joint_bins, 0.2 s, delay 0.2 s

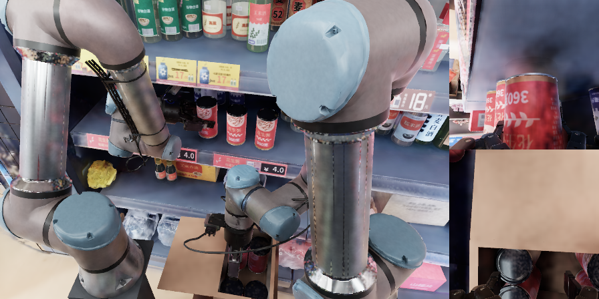R joints 130 -72 153 -161 -80 135, 72 -5 -439, -24 2 -97, 97 -9 -24, 77. L joints 76 -58 135 -221 -144 31, 464 104 -215, 28 -90 -34, 96 29 0, 66. Camera -328 -6 373, 74 6 -67, 8 -100 0

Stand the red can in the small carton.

127 118 126 139 126 128 254 128 128 128 128 128 128 76
